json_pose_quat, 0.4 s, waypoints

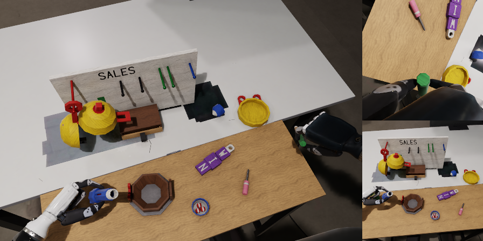R 389 -318 162, 19 33 -92, 82 46 34, 14, tips -31 90 169, -32 130 175, -32 98 117, -52 101 114, -69 103 109. L 395 212 120, -1 -93 -37, 95 -13 30, 26, tips -7 87 173, -7 136 184, 6 98 122, 25 101 123, 44 103 122. Camera 141 72 862, 48 -13 -87, -25 -97 0
{"right": {"position": [0.389, -0.318, 0.162], "rotation": [0.003, 0.480, 0.855, 0.195], "gripper": 0.014, "thumb": [-0.031, 0.090, 0.169], "index": [-0.032, 0.130, 0.175], "middle": [-0.032, 0.098, 0.117], "ring": [-0.052, 0.101, 0.114], "little": [-0.069, 0.103, 0.109]}, "left": {"position": [0.395, 0.212, 0.120], "rotation": [0.453, 0.676, 0.479, -0.331], "gripper": 0.026, "thumb": [-0.007, 0.087, 0.173], "index": [-0.007, 0.136, 0.184], "middle": [0.006, 0.098, 0.122], "ring": [0.025, 0.101, 0.123], "little": [0.044, 0.103, 0.122]}}

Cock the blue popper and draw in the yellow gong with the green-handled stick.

{"right": {"position": [0.344, -0.294, 0.108], "rotation": [0.137, 0.392, 0.907, 0.063], "gripper": 0.000, "index": [-0.032, 0.129, 0.175]}, "left": {"gripper": 0.000, "index": [-0.007, 0.135, 0.184]}}
